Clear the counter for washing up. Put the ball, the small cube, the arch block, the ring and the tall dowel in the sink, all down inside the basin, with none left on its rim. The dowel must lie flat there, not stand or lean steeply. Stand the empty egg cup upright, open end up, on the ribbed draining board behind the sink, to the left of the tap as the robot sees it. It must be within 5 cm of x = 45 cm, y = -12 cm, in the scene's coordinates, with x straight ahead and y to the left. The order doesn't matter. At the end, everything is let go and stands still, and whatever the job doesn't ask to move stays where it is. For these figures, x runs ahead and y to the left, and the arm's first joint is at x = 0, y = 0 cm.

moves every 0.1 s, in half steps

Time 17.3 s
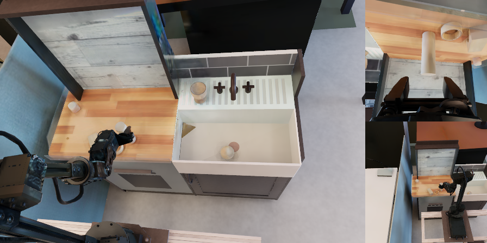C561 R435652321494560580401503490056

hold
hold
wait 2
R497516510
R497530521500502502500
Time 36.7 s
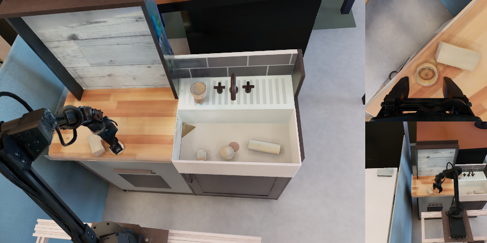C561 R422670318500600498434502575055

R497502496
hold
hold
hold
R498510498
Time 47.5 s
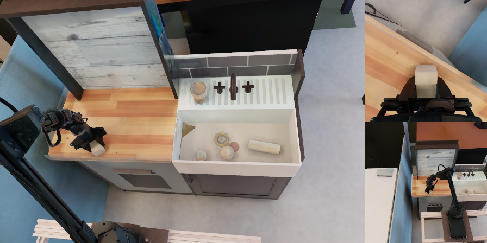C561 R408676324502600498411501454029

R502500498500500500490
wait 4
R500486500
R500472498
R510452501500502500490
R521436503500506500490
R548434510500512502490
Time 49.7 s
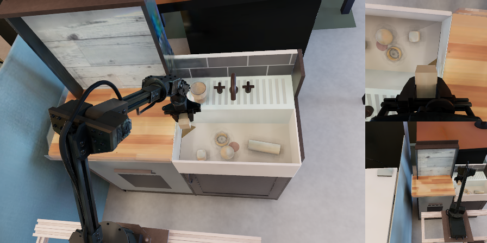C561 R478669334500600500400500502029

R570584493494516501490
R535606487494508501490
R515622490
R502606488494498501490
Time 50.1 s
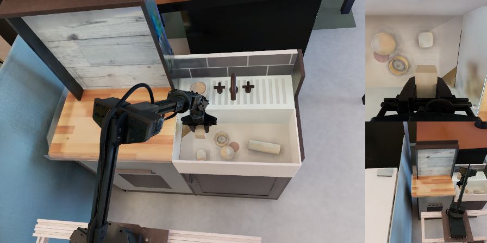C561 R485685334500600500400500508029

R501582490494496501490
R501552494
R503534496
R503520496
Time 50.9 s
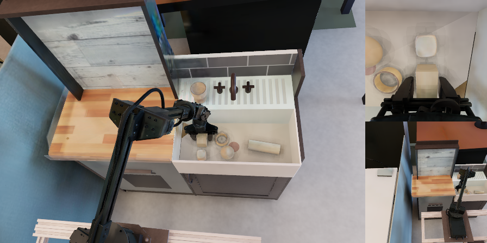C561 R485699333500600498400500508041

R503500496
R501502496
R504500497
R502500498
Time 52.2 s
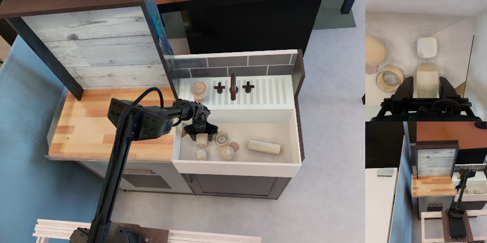C561 R485696332500600496400500506041

R501400504
R505386505504500499515
R504386503504500499515
R504400503504500497509
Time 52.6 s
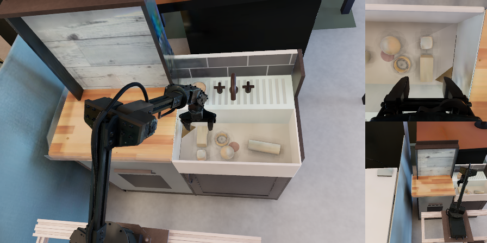C561 R485679332500600496400500506055

R503414504
R500448502
R498476500
R498494498
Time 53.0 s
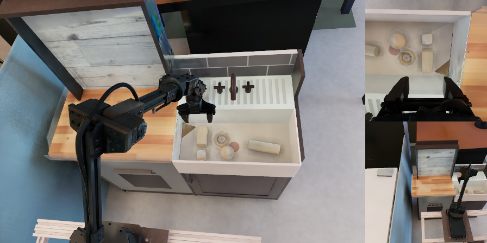C561 R485668333501600498400501506055

R497496496
R498496498
R498496498
R500496498
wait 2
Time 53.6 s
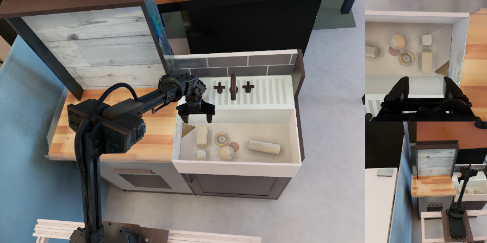C561 R485668333501600497400501506056

hold
hold
hold
hold
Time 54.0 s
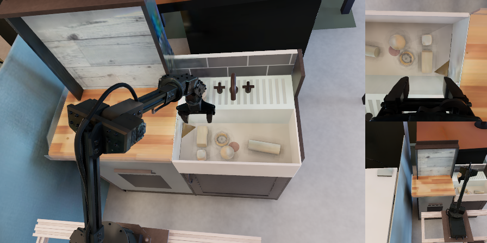C561 R485668333501600497400501506056

hold
hold
hold
hold
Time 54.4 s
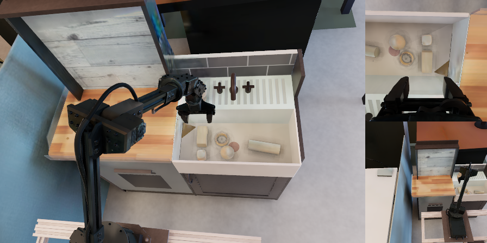C561 R485668333501600497400501506056

hold
hold
hold
hold
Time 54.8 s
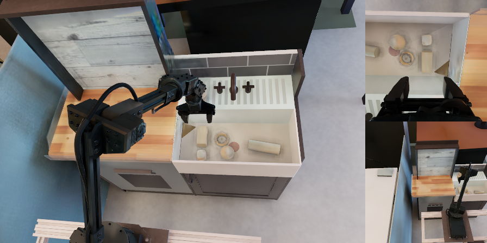C561 R485668333501600497400501506056

done
